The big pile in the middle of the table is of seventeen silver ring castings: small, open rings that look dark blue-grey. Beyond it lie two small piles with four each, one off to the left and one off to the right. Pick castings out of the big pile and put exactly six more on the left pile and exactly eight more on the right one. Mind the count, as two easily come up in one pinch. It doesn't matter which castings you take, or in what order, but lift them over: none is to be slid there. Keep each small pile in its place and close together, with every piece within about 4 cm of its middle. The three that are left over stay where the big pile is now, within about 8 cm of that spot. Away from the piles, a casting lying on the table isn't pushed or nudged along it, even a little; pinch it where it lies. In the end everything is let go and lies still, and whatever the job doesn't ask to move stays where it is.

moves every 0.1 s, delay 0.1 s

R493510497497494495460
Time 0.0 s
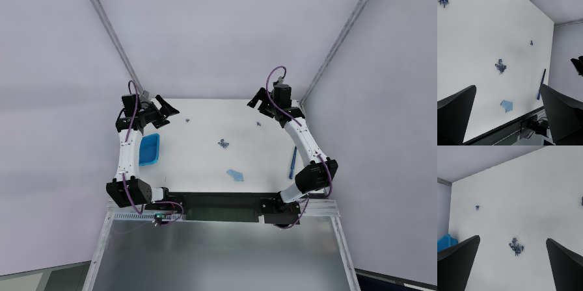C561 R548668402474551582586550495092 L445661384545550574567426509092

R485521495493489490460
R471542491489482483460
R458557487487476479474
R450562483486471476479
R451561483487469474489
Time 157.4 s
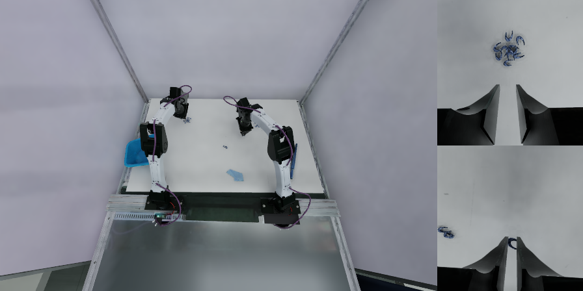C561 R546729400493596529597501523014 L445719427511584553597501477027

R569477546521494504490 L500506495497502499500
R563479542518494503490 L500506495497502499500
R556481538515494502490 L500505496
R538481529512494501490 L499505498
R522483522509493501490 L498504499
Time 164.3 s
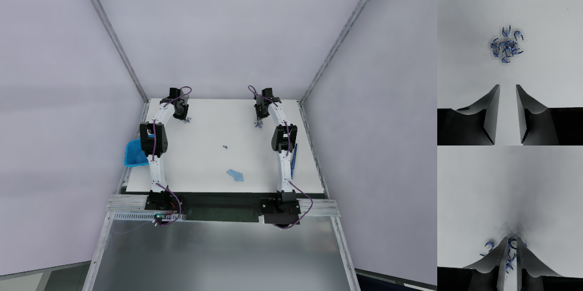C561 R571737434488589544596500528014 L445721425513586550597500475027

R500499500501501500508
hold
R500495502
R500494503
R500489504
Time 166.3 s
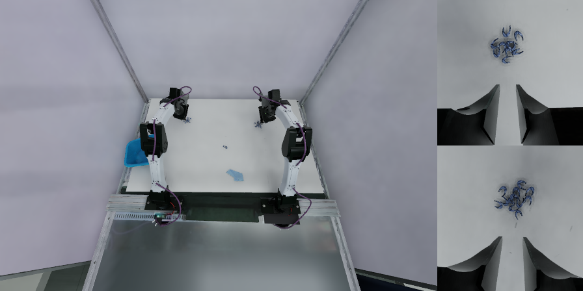C561 R573721416488588546596499527030 L445721426513586550597500475027

R503508499
R503508499
R503508499
R501507499
R500507500
R499506500
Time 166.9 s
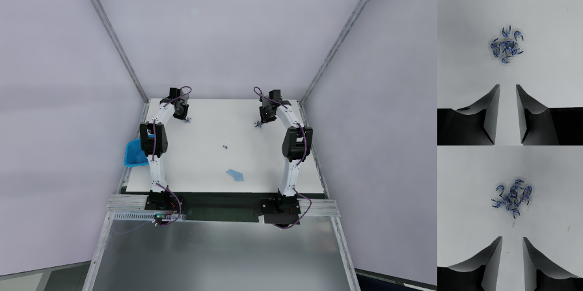C561 R574722416487588546596499528030 L445721426513586550597500475027

R499506500
R499506500
R499506500
R500506500
R500506500
R499505500
R500503500
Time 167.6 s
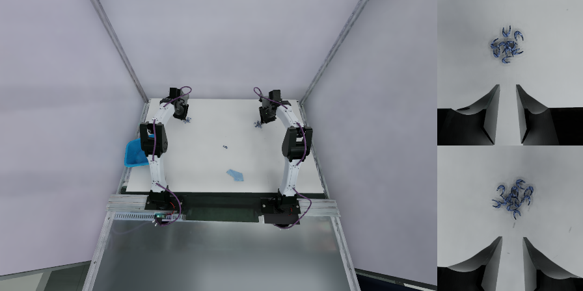C561 R574723416487588545596500529030 L445721426513586550597500475027

hold
hold
R500498500
R500498500
R500498500
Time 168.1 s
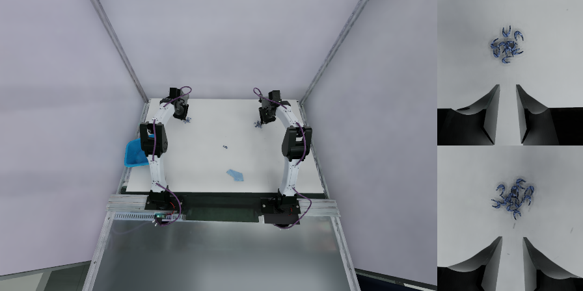C561 R574724415487589545596500529030 L445721426513586550597500475027

R500498500
hold
hold
R500498500
hold
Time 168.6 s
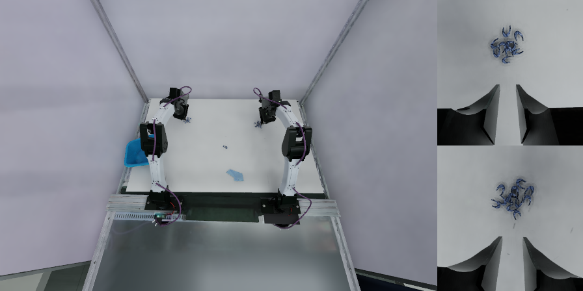C561 R574724415487589545596500529030 L445721426513586550597500475027

hold
hold
hold
hold
hold
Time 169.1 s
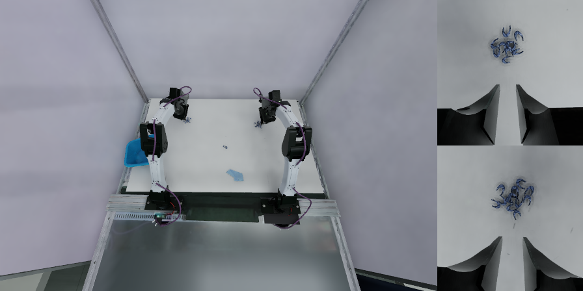C561 R574724415487589545596500529030 L445721426513586550597500475027

done
